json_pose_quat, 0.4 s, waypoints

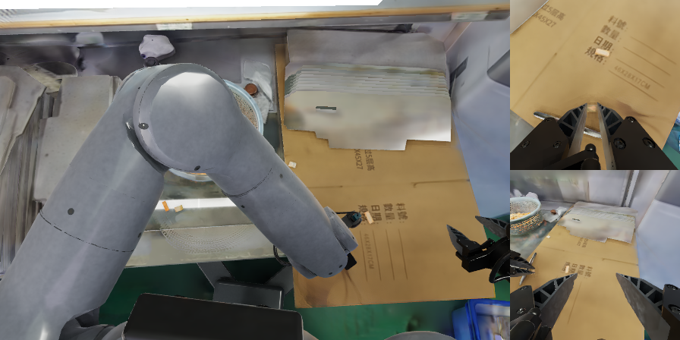R 254 -407 170, 66 26 -71, 38 -93 1, 59. L 228 -178 39, 23 -25 -94, -74 -67 0, 15. Camera 95 -22 824, 33 4 -94, 11 -99 0
{"right": {"position": [0.254, -0.407, 0.170], "rotation": [0.071, -0.907, -0.178, -0.376], "gripper": 0.059}, "left": {"position": [0.228, -0.178, 0.039], "rotation": [0.070, 0.900, -0.399, 0.160], "gripper": 0.015}}

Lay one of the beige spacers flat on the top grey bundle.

{"right": {"position": [0.254, -0.407, 0.171], "rotation": [0.070, -0.907, -0.178, -0.375], "gripper": 0.060}, "left": {"position": [0.255, -0.053, 0.087], "rotation": [0.071, 0.900, -0.398, 0.160], "gripper": 0.008}}
